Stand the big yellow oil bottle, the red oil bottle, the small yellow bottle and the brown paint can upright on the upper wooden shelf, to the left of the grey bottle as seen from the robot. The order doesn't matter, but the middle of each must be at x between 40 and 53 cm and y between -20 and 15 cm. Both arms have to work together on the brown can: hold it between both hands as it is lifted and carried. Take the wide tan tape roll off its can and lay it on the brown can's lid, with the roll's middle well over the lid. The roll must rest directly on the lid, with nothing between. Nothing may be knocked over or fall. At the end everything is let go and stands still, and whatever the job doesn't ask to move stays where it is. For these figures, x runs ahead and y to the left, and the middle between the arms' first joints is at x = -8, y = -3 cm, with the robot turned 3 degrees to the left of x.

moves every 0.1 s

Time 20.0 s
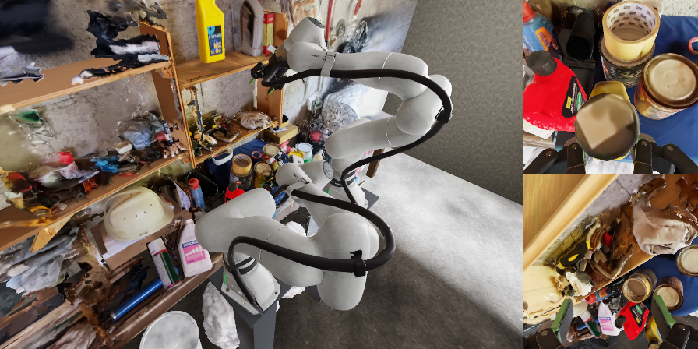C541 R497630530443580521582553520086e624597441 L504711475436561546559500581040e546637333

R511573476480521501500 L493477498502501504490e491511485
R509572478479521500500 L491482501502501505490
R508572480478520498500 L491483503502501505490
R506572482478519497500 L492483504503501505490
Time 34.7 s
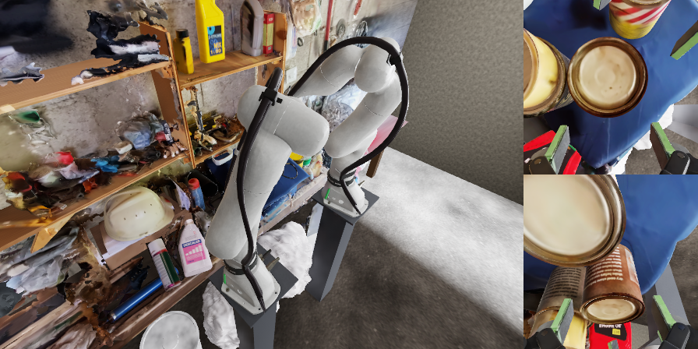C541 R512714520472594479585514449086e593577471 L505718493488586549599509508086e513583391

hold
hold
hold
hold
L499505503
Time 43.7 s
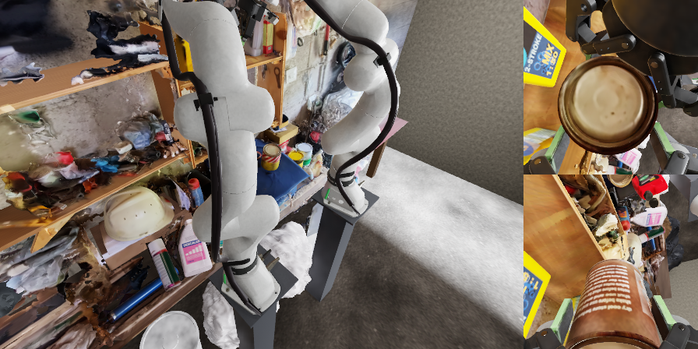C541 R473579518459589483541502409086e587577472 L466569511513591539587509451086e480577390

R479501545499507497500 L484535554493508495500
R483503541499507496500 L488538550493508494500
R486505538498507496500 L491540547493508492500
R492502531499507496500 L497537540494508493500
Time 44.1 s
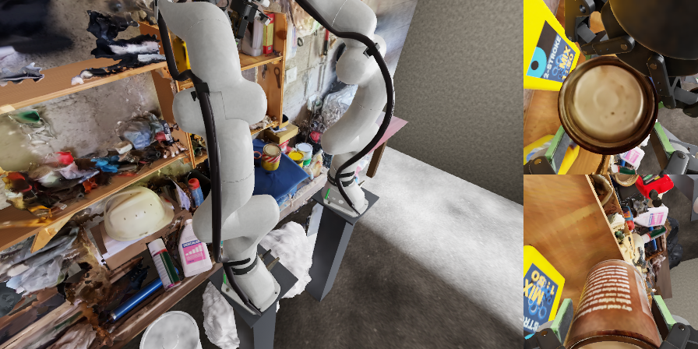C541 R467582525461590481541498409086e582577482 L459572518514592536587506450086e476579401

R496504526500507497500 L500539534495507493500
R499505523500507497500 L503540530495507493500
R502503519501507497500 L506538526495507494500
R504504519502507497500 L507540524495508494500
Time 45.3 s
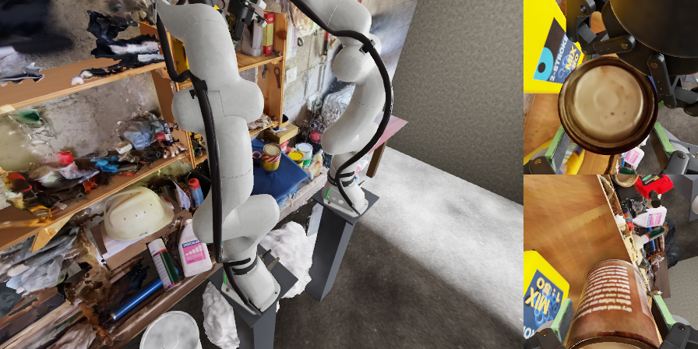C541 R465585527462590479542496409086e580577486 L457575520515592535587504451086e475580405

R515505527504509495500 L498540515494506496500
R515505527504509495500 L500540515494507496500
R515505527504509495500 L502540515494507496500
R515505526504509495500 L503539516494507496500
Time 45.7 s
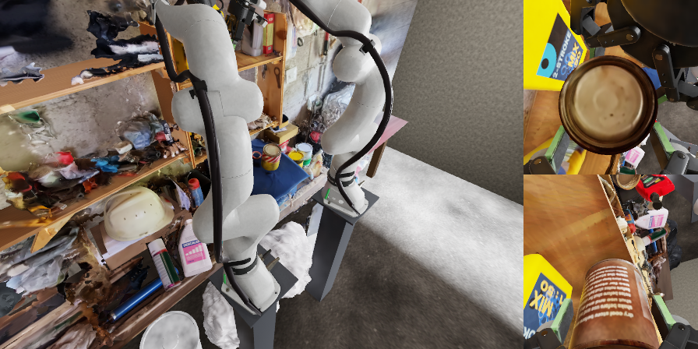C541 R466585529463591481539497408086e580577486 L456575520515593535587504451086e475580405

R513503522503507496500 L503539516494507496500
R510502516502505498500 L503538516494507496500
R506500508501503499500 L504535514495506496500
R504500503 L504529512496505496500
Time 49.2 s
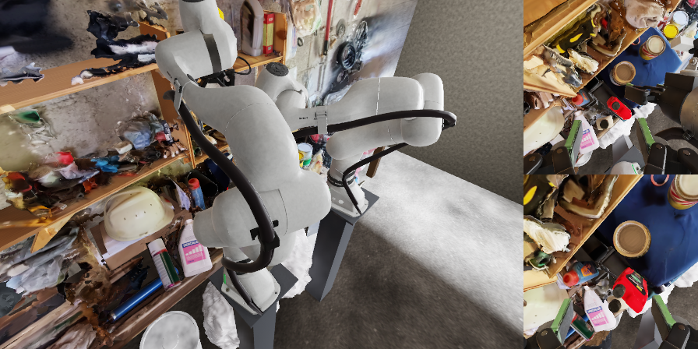C541 R483658483465588532594533510086e621600436 L462602466496588547600500508060e506594335

R499574467521466493500 L500502499
R498574465520466492500
R496575463519466491500
R496576462518466490500
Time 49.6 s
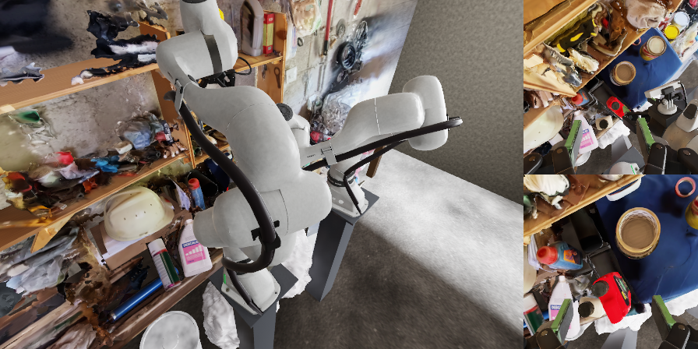C541 R483679473461583540587520545086e623601435 L462603466496588547600500509060e507594335

R495575461517465489500
R495569464514467489500
R494563468513470489500
R494549475509476491500
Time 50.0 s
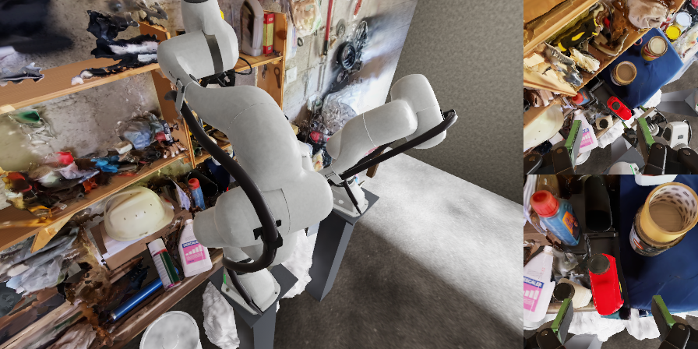C541 R482699462456579542571502571086e616600434 L462603466495588547599500510060e507594335

R495538480507481492500
R495522487503487495500
R495511490500491496500
R495504492499494498500
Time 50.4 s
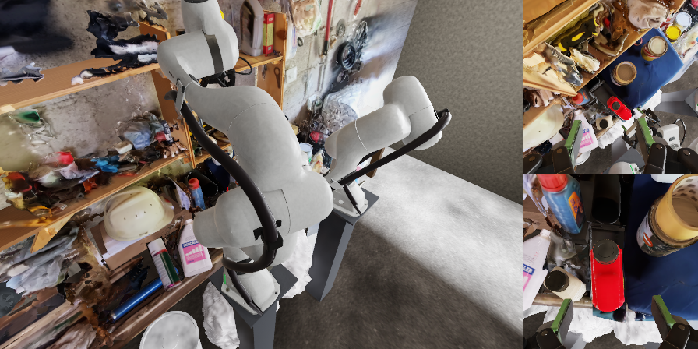C541 R482706460455579542563494577086e611600432 L462603466495588547599500510060e508594335

R496502493498495498500
R496502493498496498500
R496502494498496498500
R497502495498497498500
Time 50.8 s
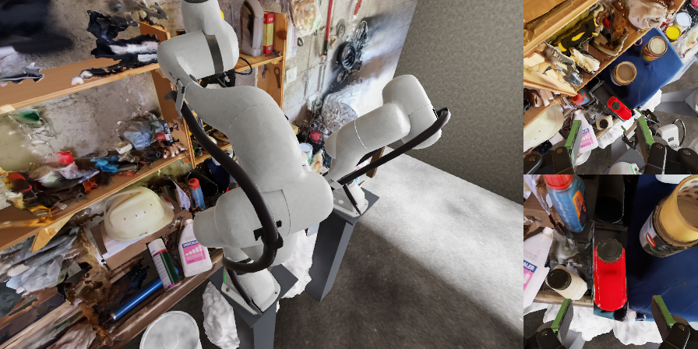C541 R481706459455579541561494579086e611599432 L462603466495588547599500510060e508595335

R498502497
R499501498
hold
hold
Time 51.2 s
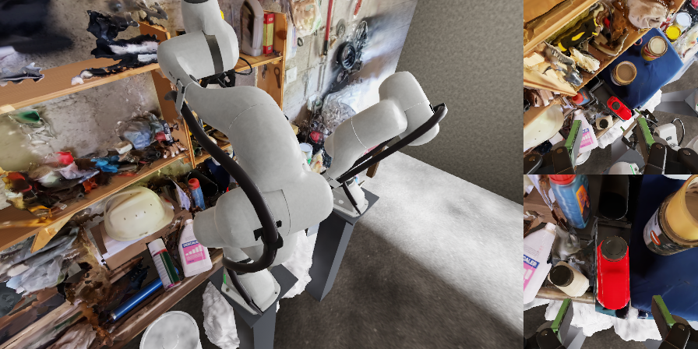C541 R481707458455581539560495580086e608597433 L462603466495588547599500510060e508595335

hold
R500498502
R500498502
R500498502
R501498502
R501499501
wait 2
R497507506
R494515510
R488528517
R484540522501499500500
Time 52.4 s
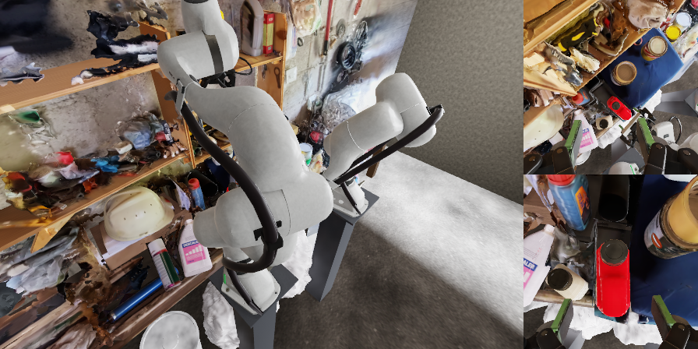C541 R479710460454580540559494580086e604598431 L462603466495588547599500510060e508595335

R483544522
R483544518
R486535510
R487527503497501500500
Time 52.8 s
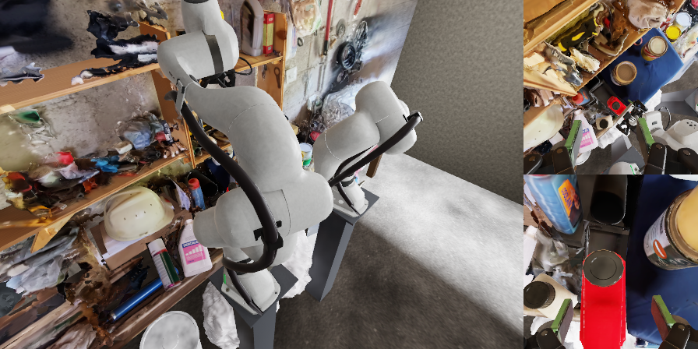C541 R475722468454579541558492581086e590601427 L462603466495588547599500510060e508595335

R491517497497501500460
R494510495497501500460
R497507494497501501460
R498506496498501501466
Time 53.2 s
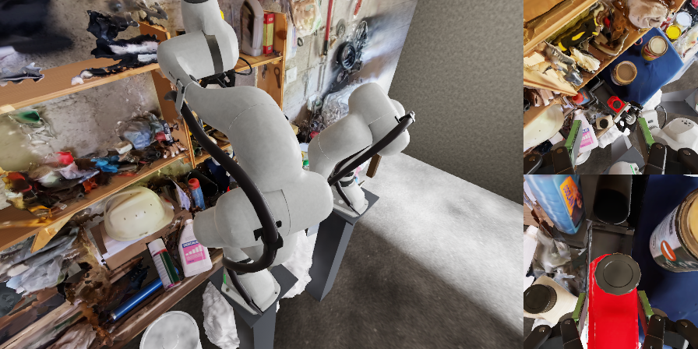C541 R473724467454579540558492581056e586602427 L462603466495588547599500510060e508595335

R500506498498501500478
R500505498498501500478
R500505498498501500478
R500504498
R501499497
R502493497
R502481496
R503469495
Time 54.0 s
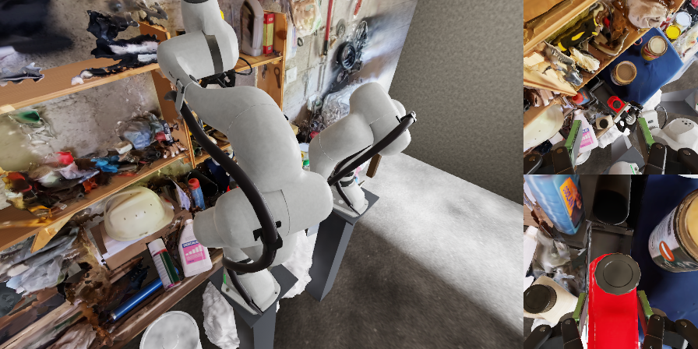C541 R473722467454579541559492581056e588601427 L462603466495588547599500510060e507595335

R503454495
R503445495497501500490
R504447496497500500490
R504451497497500500490
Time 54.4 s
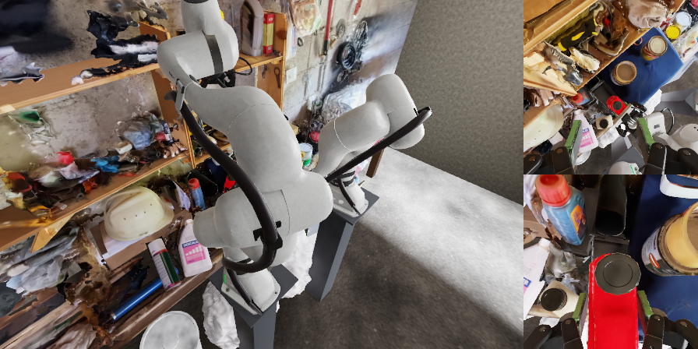C541 R473707466454579541559493580056e598597431 L462603466495588547599500510060e507595335

R504463498
R503472499
R501483500
R500490501
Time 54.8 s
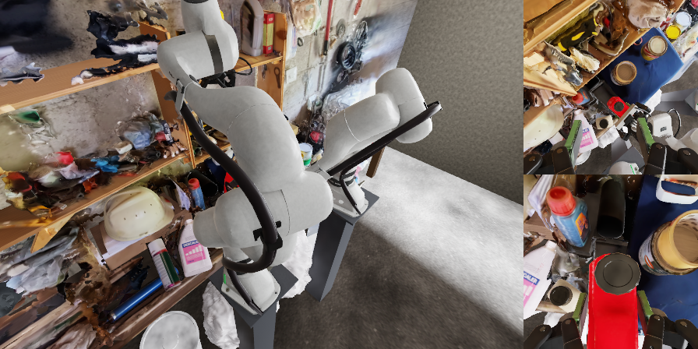C541 R474699466455580540559494580056e605595435 L462603466495588547599500510060e507595335

R499494502
R499496502
R499496501
R498495500
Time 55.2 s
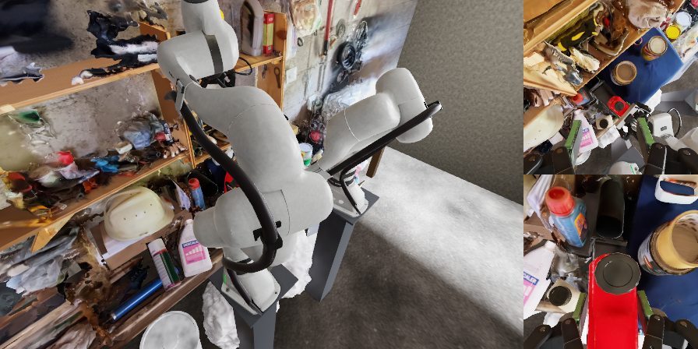C541 R474699466455580540559494580056e605595435 L462603466495588547599500510060e507595335

R498495500
R499496499
R499498499
hold
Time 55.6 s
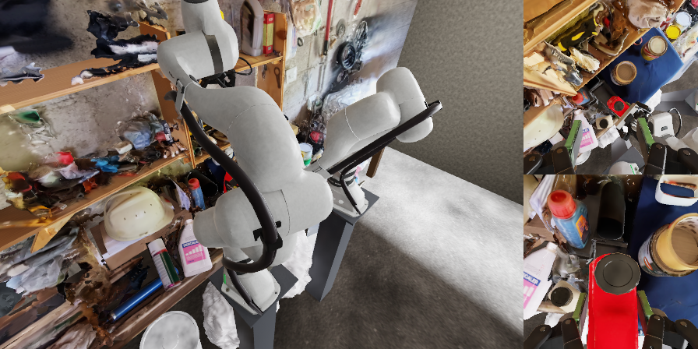C541 R473698466454580540559494580056e605595435 L462603466495588547599500510060e507595335

hold
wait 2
R503492503499502500490
R506483506498503500490
R510467511496506501490
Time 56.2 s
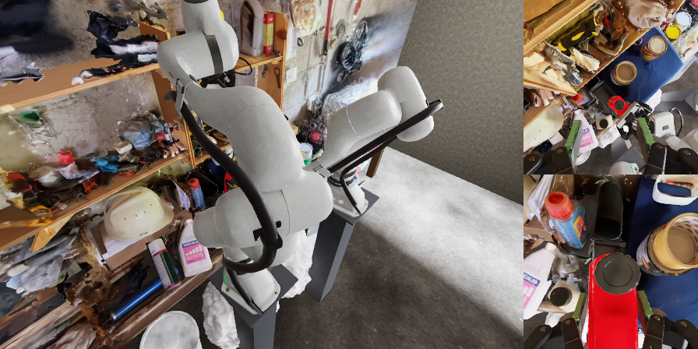C541 R474695467455580539561495579056e607594437 L462603466495588547599500510060e507595335

R514456514495507502490
R518442519494510502490
R522432522494511503490
R525423525495512504490
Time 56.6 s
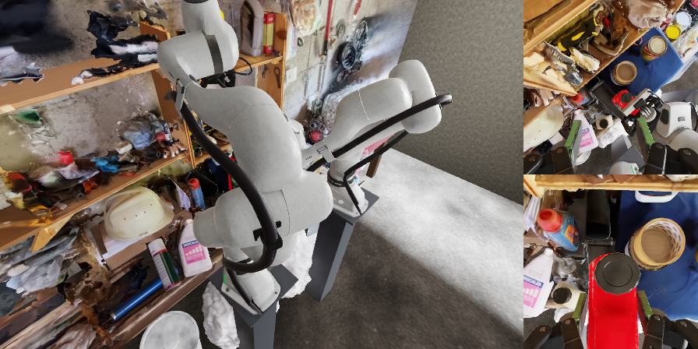C541 R479681473461584537568500573056e616592443 L462603466495588547599500510060e507595335

R525416523495512505490
R525413521495512505490
R526413520495511505490
R525414519496509504490
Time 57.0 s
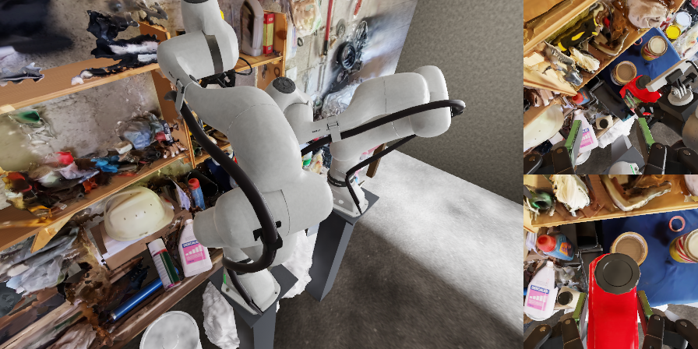C541 R487658482464586536576505564056e629597445 L462603466495588547599500510060e507595335

R525415519497508503490
R524416519498506501490
R523416521500505500490
R521416523502504499490
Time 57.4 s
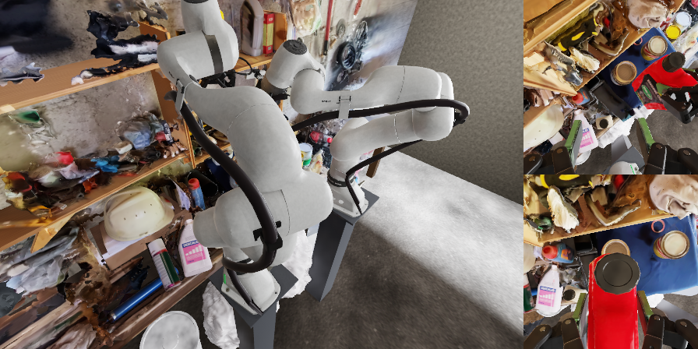C541 R495635488465587534580508559056e634600445 L462603466495588547599500510060e507595335

R520415524503504499490
R519415524503503498490
R518414523503503498490
R516415523503502498490
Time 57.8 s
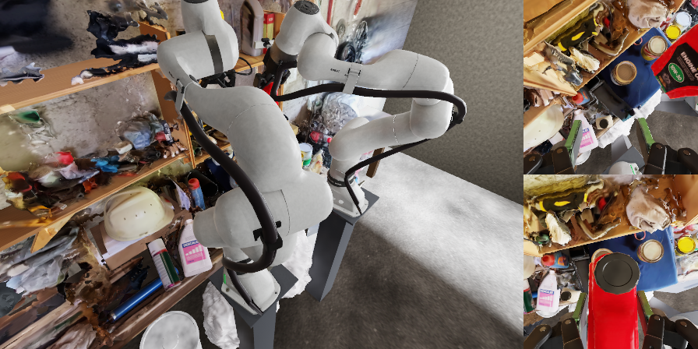C541 R504611497468587537582506557056e632599445 L462603466495588547599500510060e507595335

R512415523502501497490
R507416525502501497490
R503416527501501497490
R497417531501501497490 L502509504501499501500
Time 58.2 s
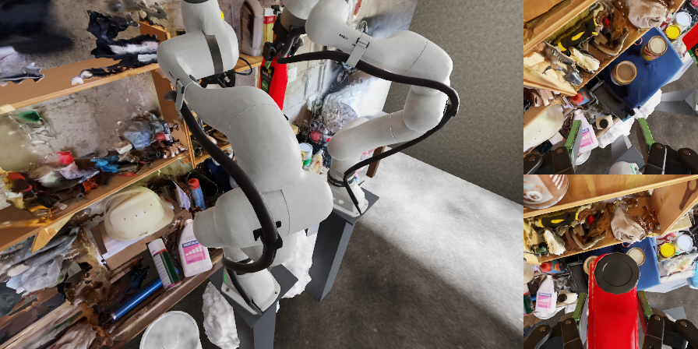C541 R512588505470587539584504555056e626594447 L462603466495588547599500510060e508595335

R493417534501500497490 L505518508
R484421541501500497490 L509536516502497503500
R475425546501499497490 L513550523503496504500
R462437552 L517565529504494505486
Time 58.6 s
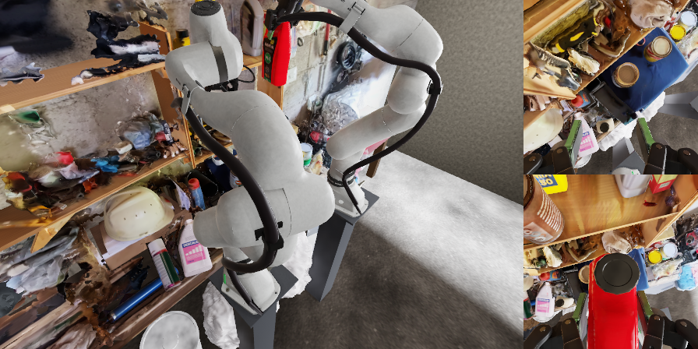C541 R513568518473587540585502553056e614585456 L464612471492588547599503512060e509595335

R452448555 L520574531505493505486
R443462556 L521580532507493504478
R439471554 L521581532508493504491
R438479549 L520581532508493504492
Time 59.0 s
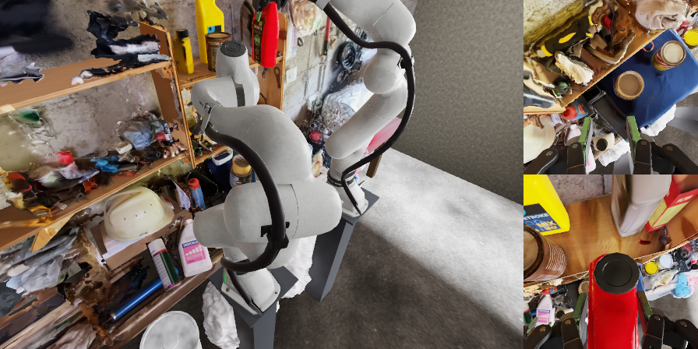C541 R501559537475588541585500552056e598578470 L470634482483585550598509517039e512596335

R440482545 L519580531508492504500
R444485539 L519580533508492503500
R449487536501497501490 L518581535508493503500
R455492530500498502490 L517582537508494502500
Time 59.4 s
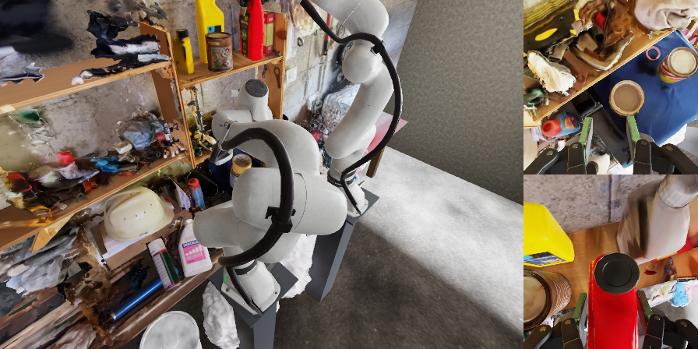C541 R488558551477588542585497553056e584576484 L477657490474579556596514524038e516594341

R460496525500498503490 L515583538507494501500
R470502514499498504490 L516582538507495499500
R479506504499498504490 L518582538506496497500
R485506496500499504490 L519574535505499494500
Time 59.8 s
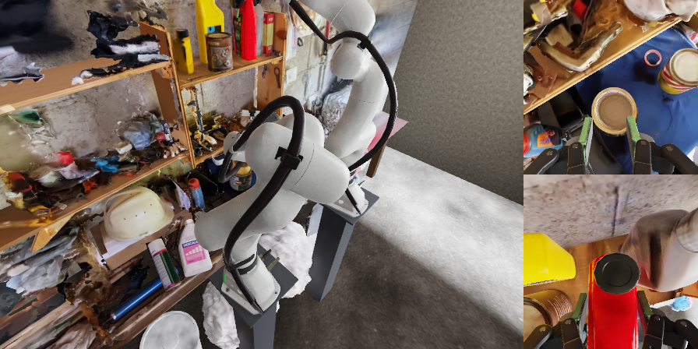C541 R482561559477589541585497553056e578577491 L483681500470573561595516527038e519588361

R488507491500498504490 L519567531504500492500
R490508488500498504490 L516550525503501491500
R493509487500498504490 L515537522503502491500
R495506486500499504490 L510519517503501493500
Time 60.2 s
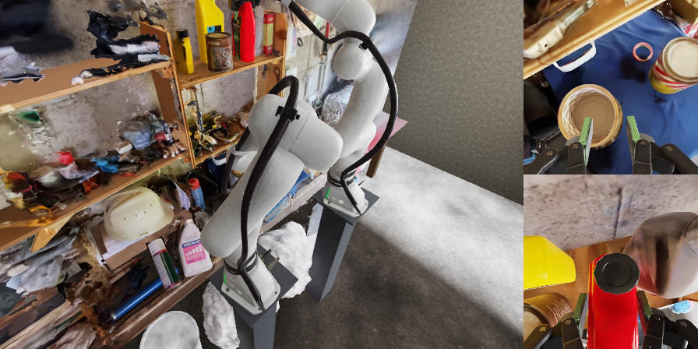C541 R481563559477588542585497553056e579577490 L487697505475573563596511525038e520585382

R495505487499499504490 L505508512502500494500
R494505487499499504490 L502501508502499496500
R494505488498499503490 L502498506502499497500
R494504489498499503490 L501498505502499498500
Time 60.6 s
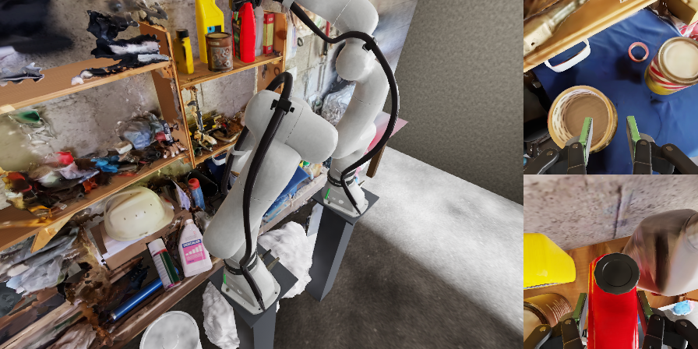C541 R481563559476587543585497553056e581577488 L488699507477573564597509524038e518584387

R493504489498499503490 L500498505502499498500
R493504489498499503490 L499499504
R492504489498498502490 L499500503
R493504491
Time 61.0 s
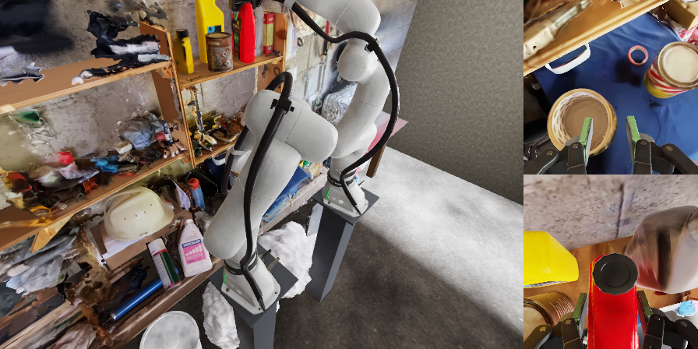C541 R481563557474587542584499554056e582577486 L488698508477573565596507526038e518584387

R494504493
R496504495
R497505497
R497505497
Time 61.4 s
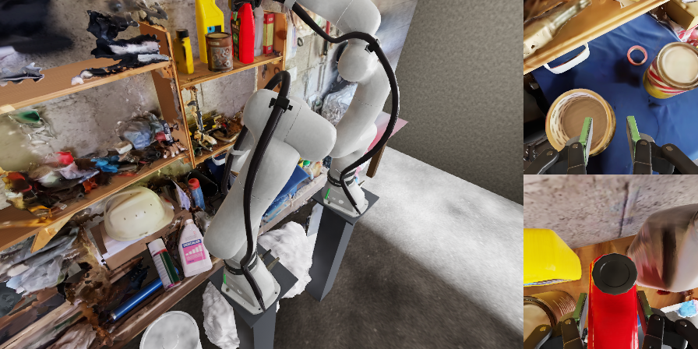C541 R480563556473587542584500554055e582577486 L488698508478573565596506526038e517584388

R498505498
R498505498
R498505498
R498504498
R498505498
R498504498
R498505498
R498505498
R498501497498500499519 L497509503
R498498497498500499519 L495518507
R499498497498500499519 L492529511
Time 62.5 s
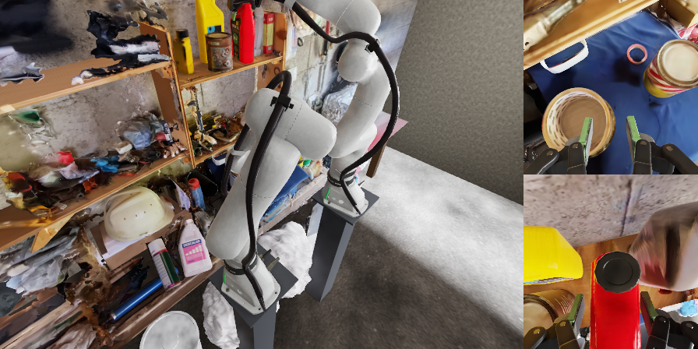C541 R480563556473587541584500555063e582577485 L489700508478573565597507525038e518584390

R500497499499500499511 L490536514
R504494504 L490531514
R505494504 L491525512
R508490500 L493514509500498500462
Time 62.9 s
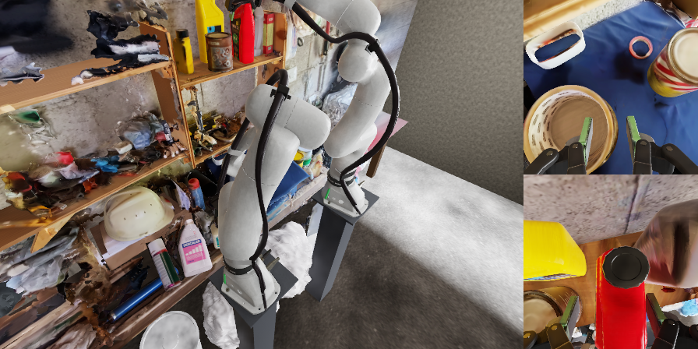C541 R479564554472587540583501555074e582577485 L486711511480574564597505525038e517588404

R512486496 L496508507501498501462
R519477487 L498504505501499502463
R525469480 L498503505501499503477
R531461472 L496502504501499503489
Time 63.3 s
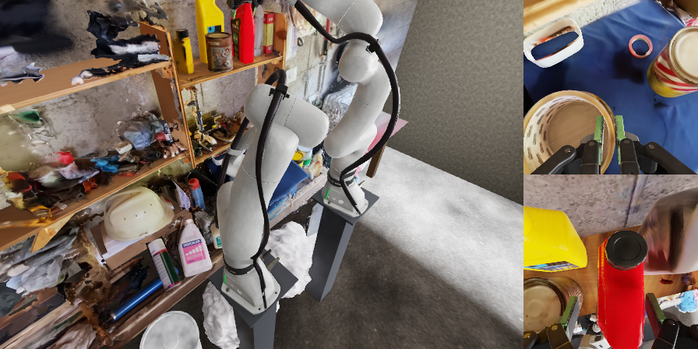C541 R482560549473588539583501556074e583577484 L487712512480574564597504525012e517588406

R536457469 L495501504501499503489
R542457466502500503500 L495500504501499503489
R547459466503498504500 L496500504501499503490
R549472473505494507505 L496495503501499503490
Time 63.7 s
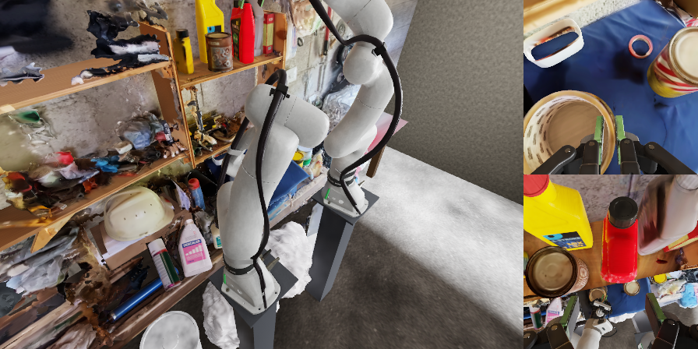C541 R490549536468587538581504558074e587577479 L487712512480574564597505525012e517588406

R552485481508490509505 L497490502501499503490
R553499491510488511510 L500482499501499503490
R554511497512487512505 L502475494
R553522501514485513506 L506471488
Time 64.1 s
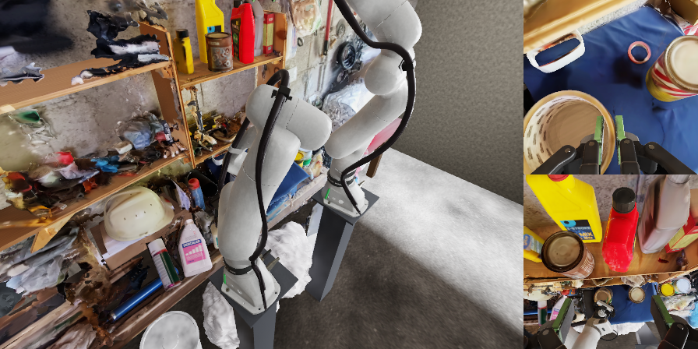C541 R501546530452579539572510569084e604580465 L487707513479573565597505525012e518587401

R550529503516483514500 L509471482
R549534503518481516500 L511475477
R548536503520480518500 L511479474
R545534501521480518500 L507484476
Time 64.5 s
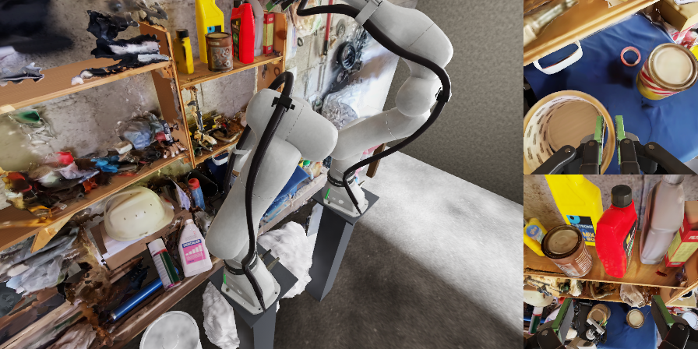C541 R512553530433562540558510581085e628592452 L493699509480573566597504525012e518585389

R543531499521481517500 L503487479
R535524497518484513500 L497491484499499503490
R528517496516486510500 L493495488499499503490
R517507497512490506500 L490498490499498504490
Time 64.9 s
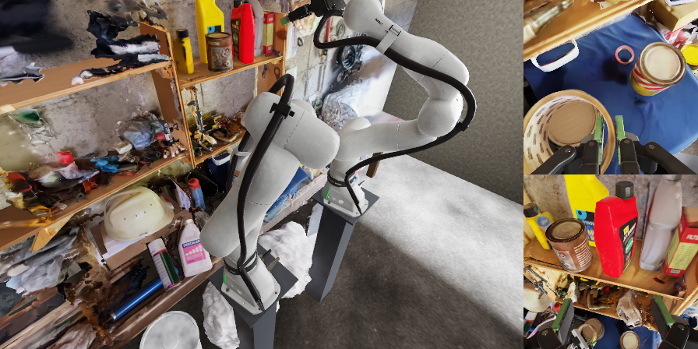C541 R521561530419546538545506589085e646608449 L496696506481573566597503525012e518584382

R510499498509494503500 L489500491498498503490
R505494500507496500500 L489501491498498503490
R503491502506497499500 L490501492498499503490
R502489503506497499500 L492500493499499503490
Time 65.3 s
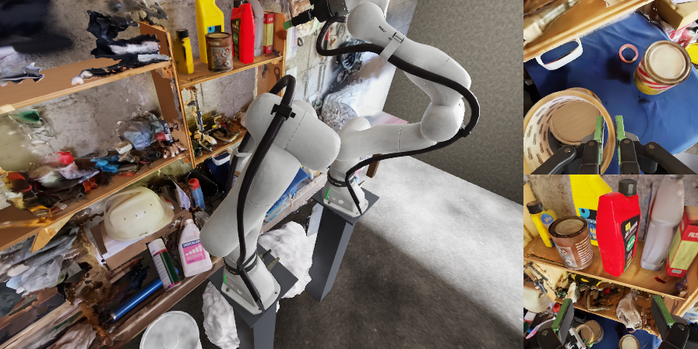C541 R522563529418543537543504590085e649612449 L494696505479573565597505526012e519584381

R502489503506497499500 L495500495
R502490502504498499500 L498500497
R502492502503498499500
R502493502
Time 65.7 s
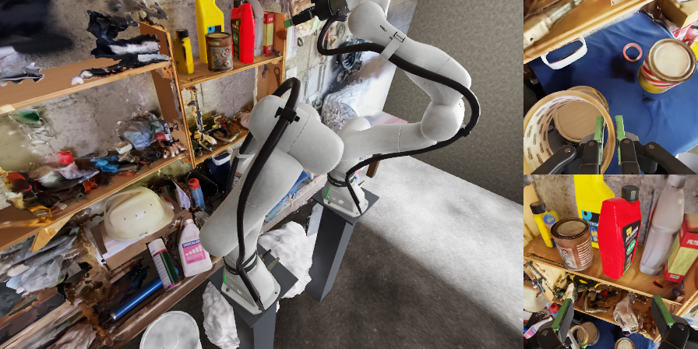C541 R523561529417541537541501591085e649612449 L493696504477573565596507526012e520585379

R501496502
R500498503
R499501503
R499501503
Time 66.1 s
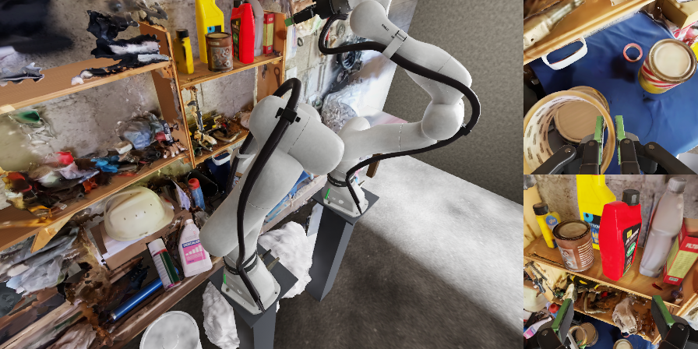C541 R523560529416541537540500592085e650612450 L493696504477573565596507526012e520585379

R499501502
hold
hold
hold
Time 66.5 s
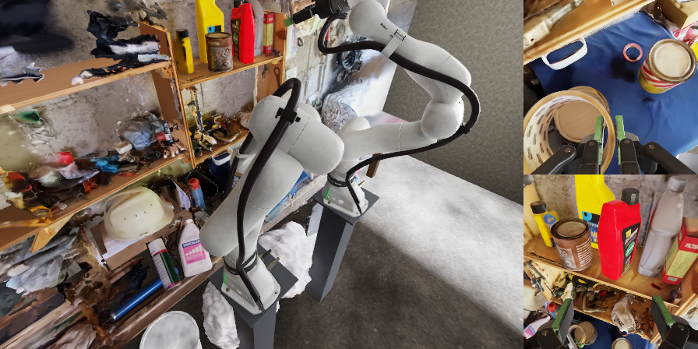C541 R523560530417542537540499592085e650611451 L493696504477573565596507526012e520585379

hold
hold
hold
L500491500
L500481500499500500490
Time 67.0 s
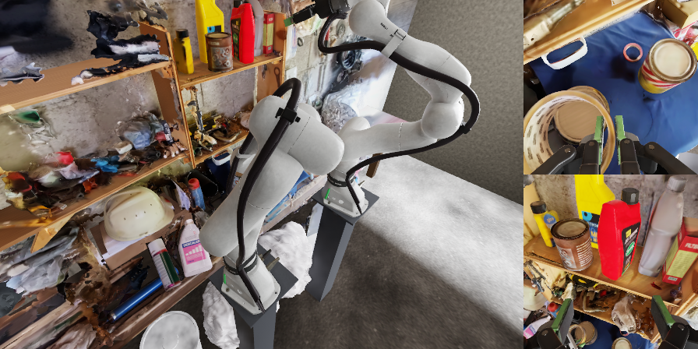C541 R523560530417542537540499592085e650611451 L493696504477573564596507527012e520585378

L500463500498500501490
L502448500
L504428499499502502490
L505415497499503503490
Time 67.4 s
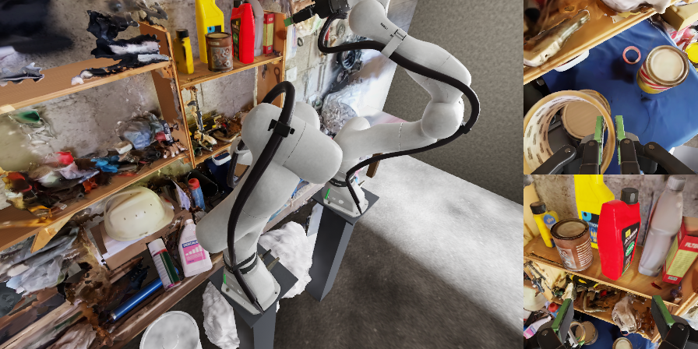C541 R523560530417542537540500591085e650611451 L493684504478576561597507525012e517585368

L506406494499505503490
L506402491498507502490
L506403489498508501490
L505406489497509500490
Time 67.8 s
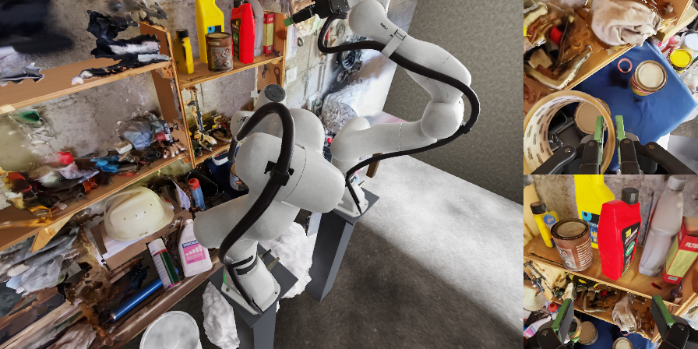C541 R523560530417542537540500591085e650611451 L495657503482578560598508519012e515589350

L504409489497509499490
L504411490496510499490
L502412491496510499490
L501412492496510500490
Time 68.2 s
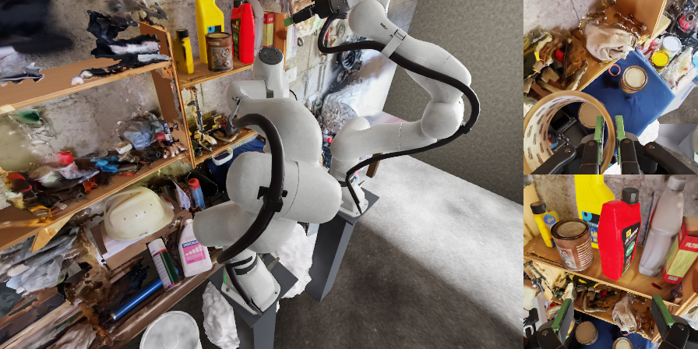C541 R523560530417542537540500591085e650611451 L499631500491580559600506508012e512591343

L500412493496509500490
L499412493496509500490
L497413496496509500490
L495414500496510499490
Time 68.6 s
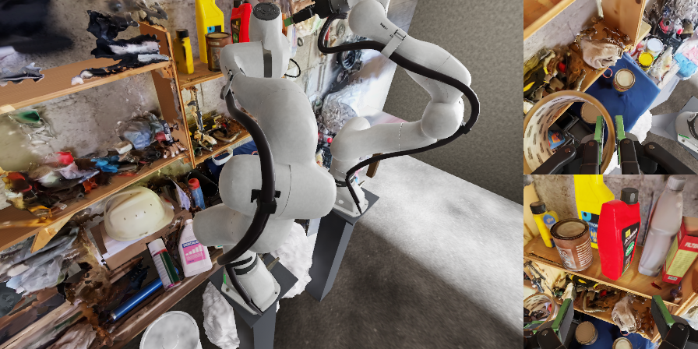C541 R523560530417542537541500591085e649611451 L501604495497581559600504498012e509589344

L491415507496509499490
L487415512496509498490
L479418523496508499490
L472420532496507499490
